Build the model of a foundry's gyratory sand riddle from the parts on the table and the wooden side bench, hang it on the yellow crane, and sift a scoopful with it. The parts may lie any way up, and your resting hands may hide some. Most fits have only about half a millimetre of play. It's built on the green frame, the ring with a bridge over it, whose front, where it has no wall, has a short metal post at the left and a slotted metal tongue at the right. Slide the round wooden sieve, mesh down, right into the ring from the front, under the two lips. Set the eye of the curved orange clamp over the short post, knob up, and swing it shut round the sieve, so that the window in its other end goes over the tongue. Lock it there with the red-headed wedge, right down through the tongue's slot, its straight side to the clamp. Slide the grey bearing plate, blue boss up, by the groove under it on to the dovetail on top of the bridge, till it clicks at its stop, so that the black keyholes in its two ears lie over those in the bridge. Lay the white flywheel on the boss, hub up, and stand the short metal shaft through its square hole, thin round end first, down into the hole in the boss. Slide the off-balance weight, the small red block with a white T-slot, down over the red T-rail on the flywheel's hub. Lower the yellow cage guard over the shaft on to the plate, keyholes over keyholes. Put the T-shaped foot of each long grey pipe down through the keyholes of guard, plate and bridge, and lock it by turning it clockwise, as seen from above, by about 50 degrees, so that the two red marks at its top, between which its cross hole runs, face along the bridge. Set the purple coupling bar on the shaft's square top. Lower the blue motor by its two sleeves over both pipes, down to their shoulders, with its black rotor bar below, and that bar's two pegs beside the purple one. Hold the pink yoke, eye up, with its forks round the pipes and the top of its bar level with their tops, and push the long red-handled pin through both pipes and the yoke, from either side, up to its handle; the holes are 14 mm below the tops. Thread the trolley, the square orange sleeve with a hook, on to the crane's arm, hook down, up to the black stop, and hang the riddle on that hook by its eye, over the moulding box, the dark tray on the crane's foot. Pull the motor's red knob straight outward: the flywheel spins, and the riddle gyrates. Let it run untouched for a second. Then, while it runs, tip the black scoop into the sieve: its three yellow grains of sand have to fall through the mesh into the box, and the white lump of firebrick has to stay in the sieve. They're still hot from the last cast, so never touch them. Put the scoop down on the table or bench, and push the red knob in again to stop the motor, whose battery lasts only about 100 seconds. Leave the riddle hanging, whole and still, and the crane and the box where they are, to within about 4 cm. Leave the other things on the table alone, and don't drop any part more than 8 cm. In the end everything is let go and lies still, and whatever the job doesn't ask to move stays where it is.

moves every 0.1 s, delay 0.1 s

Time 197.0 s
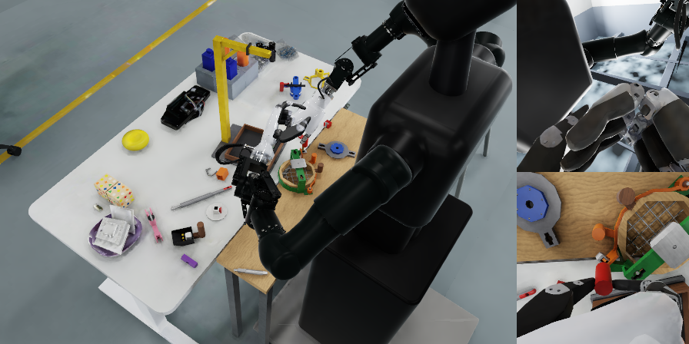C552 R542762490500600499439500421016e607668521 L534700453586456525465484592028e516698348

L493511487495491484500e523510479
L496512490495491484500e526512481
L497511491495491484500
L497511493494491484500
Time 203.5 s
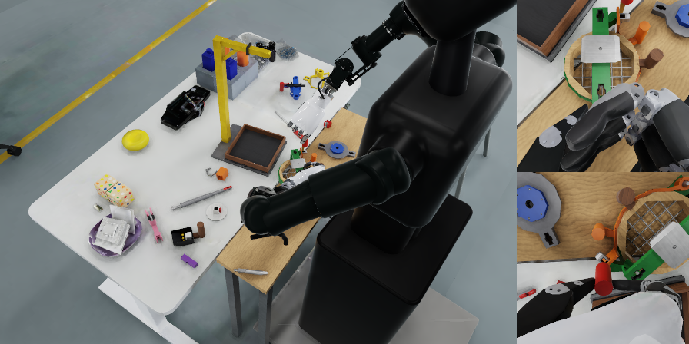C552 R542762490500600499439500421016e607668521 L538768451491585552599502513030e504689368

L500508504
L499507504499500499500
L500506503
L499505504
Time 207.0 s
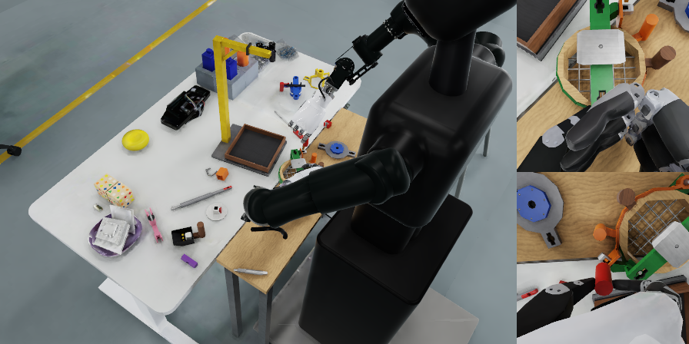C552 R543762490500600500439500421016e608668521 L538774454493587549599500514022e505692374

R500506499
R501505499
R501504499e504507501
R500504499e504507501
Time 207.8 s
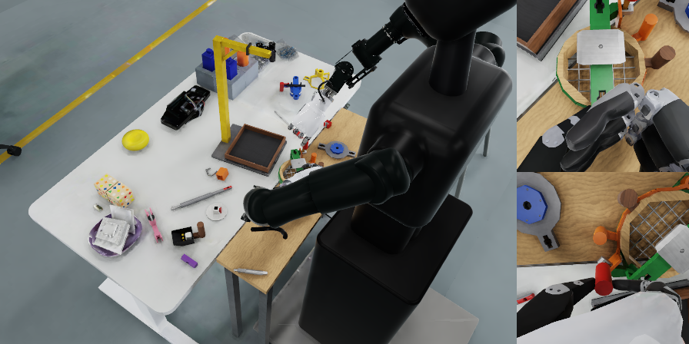C552 R543765490500600499439500421016e608672521 L538774454493587550599500514022e505692374

R500505499
R500506500
R501506500
R501504500
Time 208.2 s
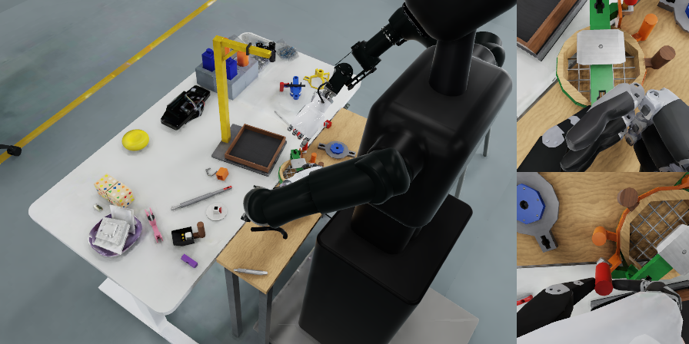C552 R543767490500600499439499421016e608673521 L538774454493587550599500514022e505692374

R501504499
R501505499
R501506500
R501506500
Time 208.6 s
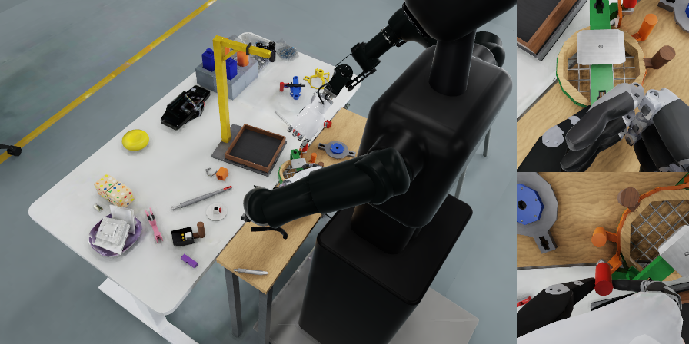C552 R543768490500600499439499421016e608674520 L538774454493587550599500514022e505692374

R501505500
R501503500
R502502500
R502502500
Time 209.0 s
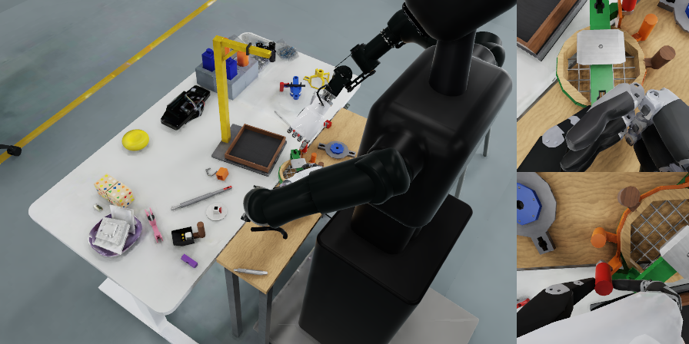C552 R543769490500600499439499421016e607675520 L538774454493587550599500514022e505692374

R501502500
R501502500
R500500500
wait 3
R500500500500500500516
R500500500500500500516
R500500500500500500512
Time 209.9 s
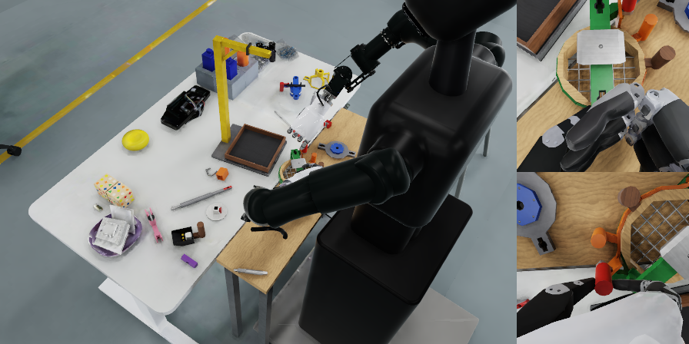C552 R543769490500600499439500421019e607675520 L538774454493587550599500514022e505692374

hold
hold
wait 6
L500500500500500500519
L500500500500500500519
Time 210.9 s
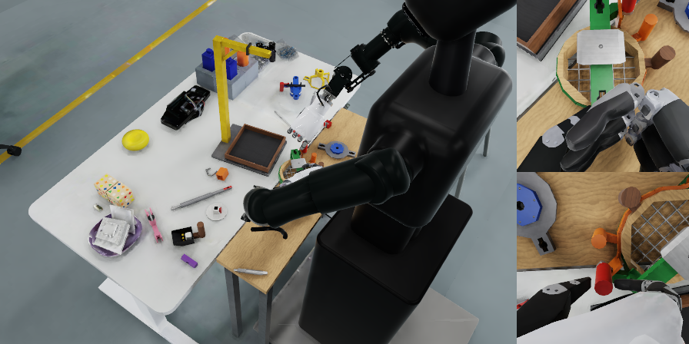C552 R543769490500600499439500421023e607675520 L538774454493587550599500514022e505692374

L500500500500500500515
L500500500500500500505
hold
hold
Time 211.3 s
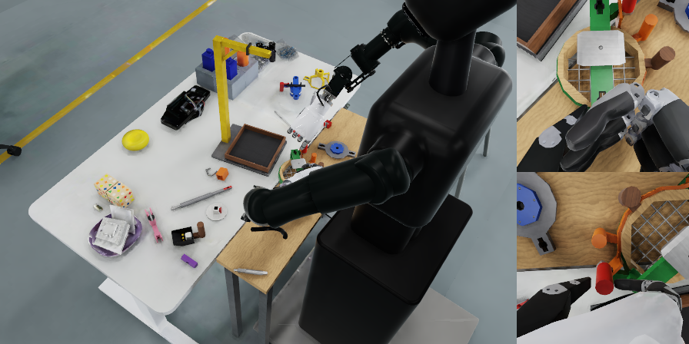C552 R543769490500600499439499421023e607675520 L538774454493587550599500514031e505691374

hold
L501491495
L502482490
L503478487
L503478487
L502487492
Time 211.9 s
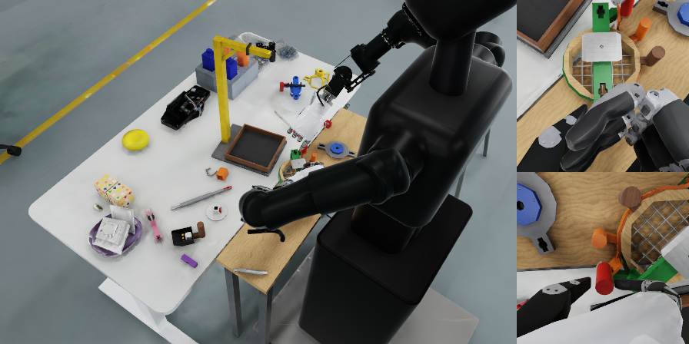C552 R543769490500600499439499421023e607675520 L539767450493587549599500514032e503687370

L501495498
hold
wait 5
L487490488501498504500
L474480477502495508500
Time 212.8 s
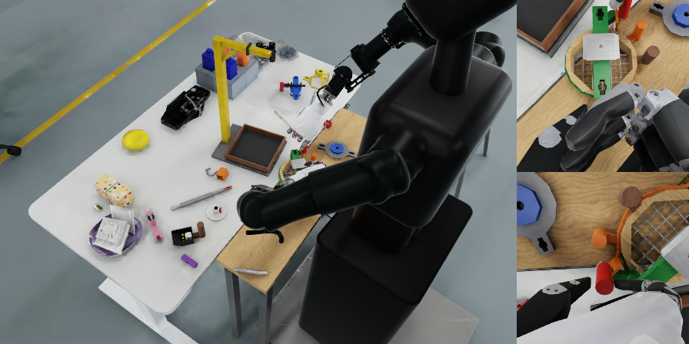C552 R543769490500600499439499421023e607675520 L538764448492586550599501514032e502683366

L468475472502494510500
L469474472503494509500
L468475472503494509500
L468474472503494509500
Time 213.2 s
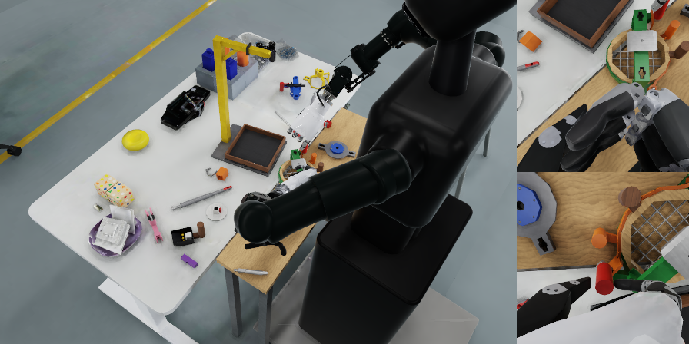C552 R543769490500600499439499421023e607675520 L526755436477583551597513522032e502672352

L468473473503494510500
L468474473503493510500
L468474473503493509500
L467474472503494509500
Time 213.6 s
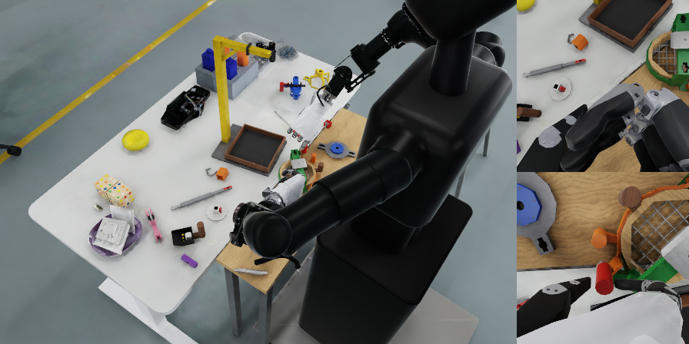C552 R543769490500600499439499421023e607675520 L513745425461576552591525531032e508661339

L481484484502497506500
L494495496
hold
hold
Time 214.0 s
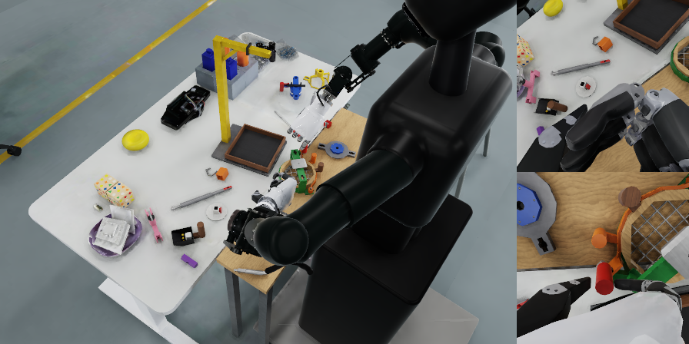C552 R543769490500600499439499421023e607675520 L506740419454573551588531535032e512656333

hold
R500494500
R500489500
R498485501
R499484502
R499484502
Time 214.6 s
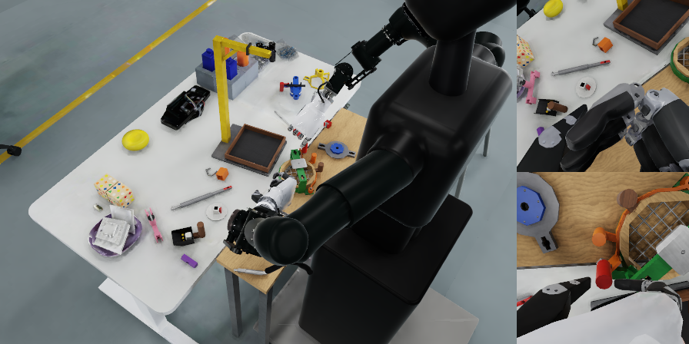C552 R543766490500600499439499421023e608672521 L506739419454572551588531535032e512656334

R499484501
R503485503501501501505
R506485505501501501505
R510489508501502500510
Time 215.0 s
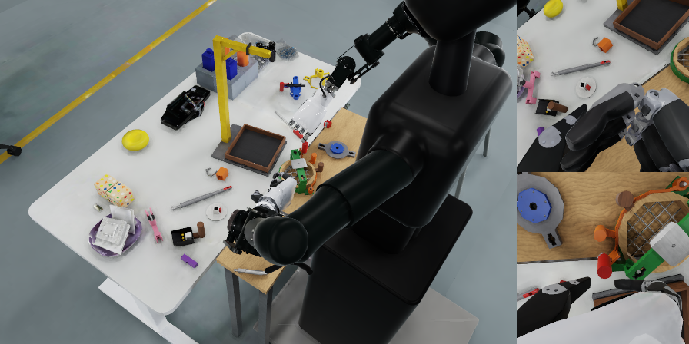C552 R544760490499600499438499421025e611668522 L506739419454572552588531535032e512656334

R511492508501503500509e516494507
R512494508501503500505e516494506
R511496506
R512499506501502500515
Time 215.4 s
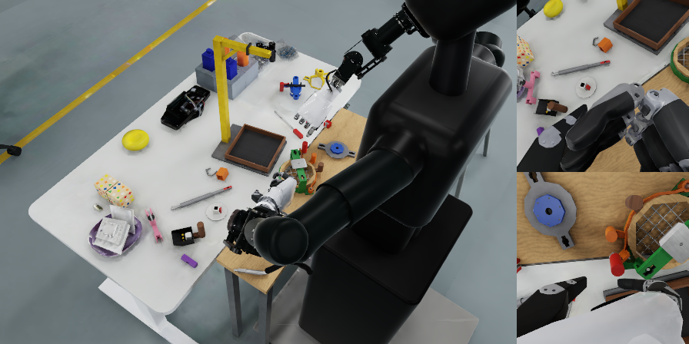C552 R548757492499600500436500423031e616665525 L506739419454572552588531535032e512656334

R512501506501503500515
R514503506500503499508
R515503505500503499500
R515503505500503500500
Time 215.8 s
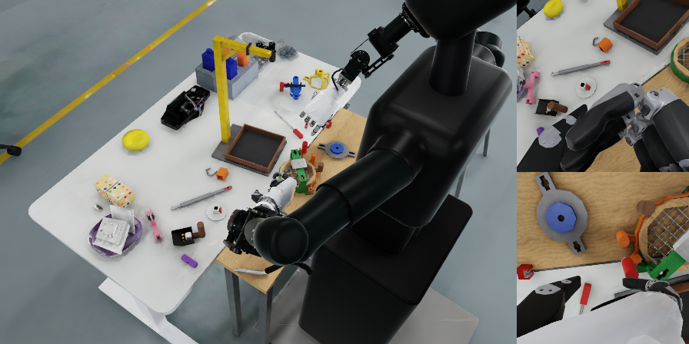C552 R552757495499600501433500426043e620663526 L506739419454572552588531535032e512656334

R516503505500503500500
R512503504
R510506502500502499513
R510510502500502500513
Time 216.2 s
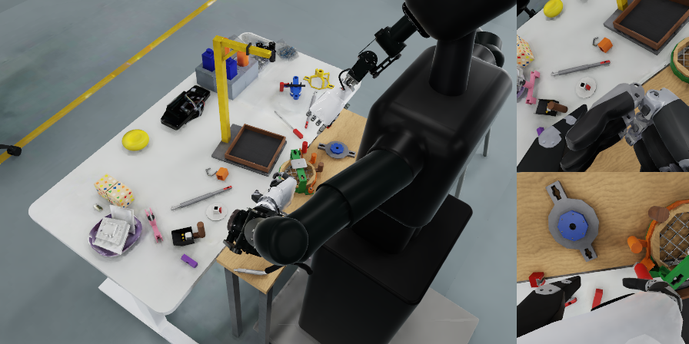C552 R557758496499600501431500428046e624663527 L506739419454572552588531535032e512656334

R512512501499502499508
R512512501499502499500e499501500
R511512502500502500500e498501500
R508509502500502500500
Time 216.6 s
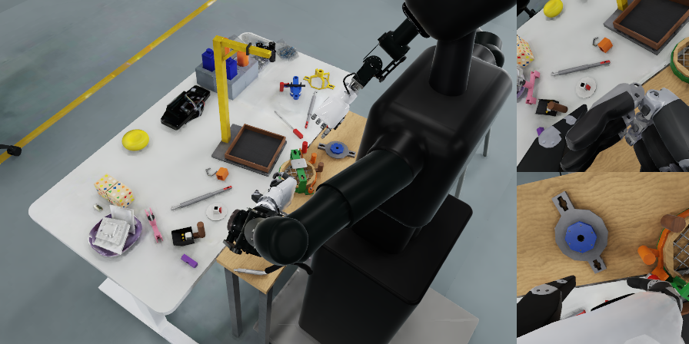C552 R562762497499600501429500430053e625665527 L506739419454572552588531535032e512656334

R509510501
R510510501500502499500
R509510501
R509510500
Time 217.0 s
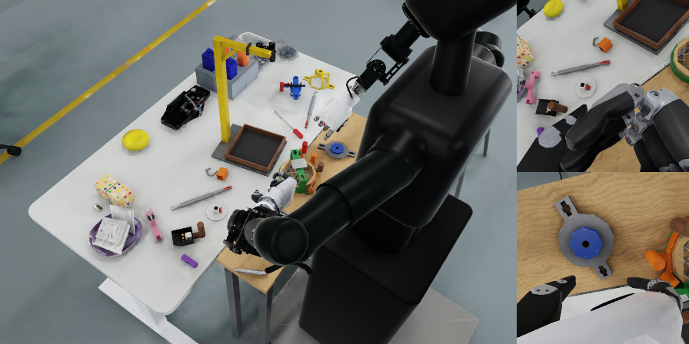C552 R565766497499600501427500432053e626666527 L506739419454572552588531535032e512656334

R507510501499501500500
R506509501
R506509500500501499500
R506507499
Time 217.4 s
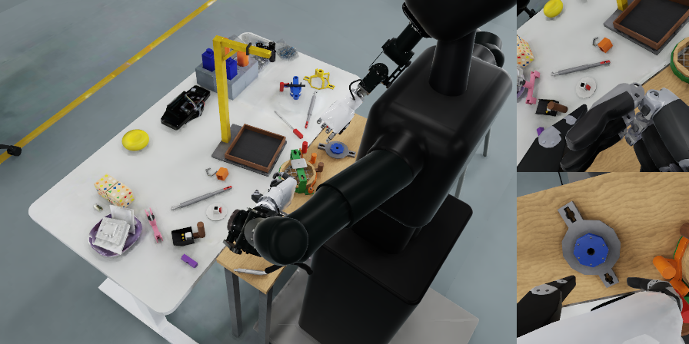C552 R567769498499600500426499433053e627668527 L506739419454572552588531535032e512656334

R505507500
R505506500500501500500e495501499
R504506500e494500499
R500503499
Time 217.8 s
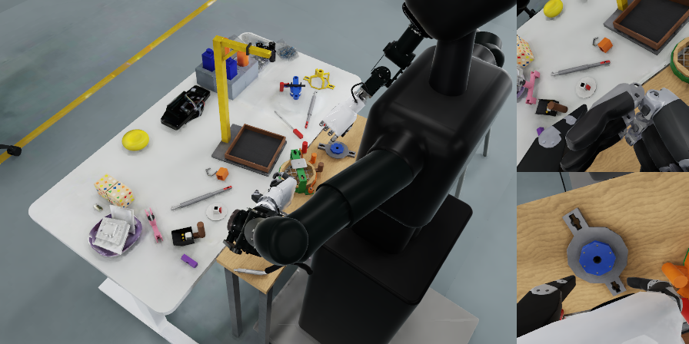C552 R569772498499600500425500434053e626669527 L506739419454572552588531535032e512656334

R501503500
R503504500500501499500
R504505500
R504505500
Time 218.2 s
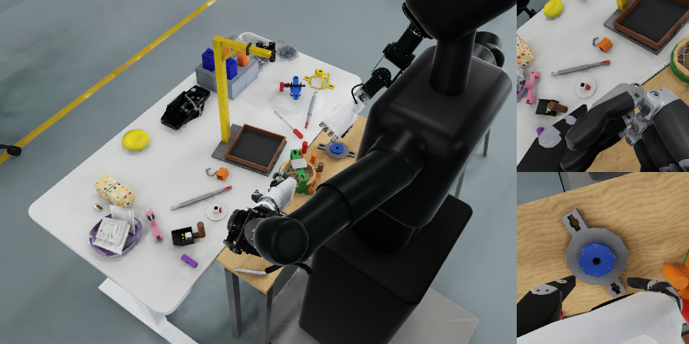C552 R570773498499600500425499434053e625670527 L506739419454572552588531535032e512656334

R504505500
R503505499
R503505499499501500500
R504505500
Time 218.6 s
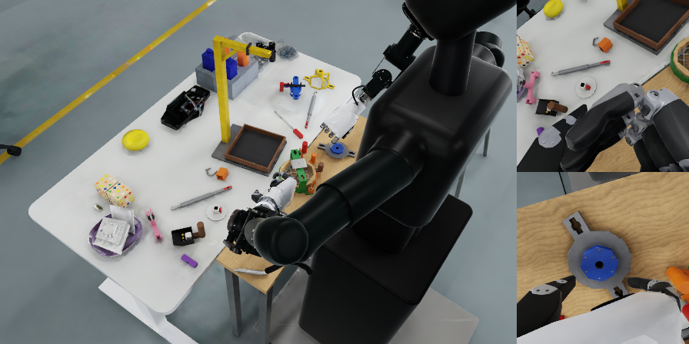C552 R571774498499600500424499435053e626671527 L506739419454572552588531535032e512656334

R504505500
R502503500
R501501499
R501501500
